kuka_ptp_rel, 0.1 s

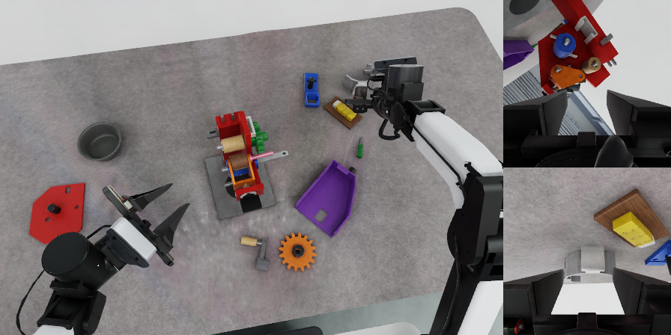R joints -7 130 96 -13 3 2, 586 -372 64, 69 -12 -72, 17 98 0, 55. L joints -14 80 34 36 36 46, 356 105 193, 62 -77 -16, 68 42 60, 43. Camera 162 1 748, 38 -6 -92, -16 -99 0

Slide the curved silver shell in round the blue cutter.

R: GRIP(55.7)
L: PTP_REL {A1 -0.25, A2 -2.47, A3 -1.75, A4 0.85, A5 0.19, A6 -3.05}
L: GRIP(34.3)
